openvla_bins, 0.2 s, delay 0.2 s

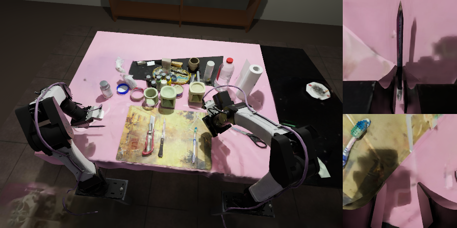R 215 87 874, -17 27 95, 85 -45 28, 49. L -411 57 877, 32 50 80, 4 84 -54, 8. Camera 845, 2 -52 -85

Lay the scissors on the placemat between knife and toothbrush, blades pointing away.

151 126 131 128 121 116 137 128 129 129 127 128 128 0
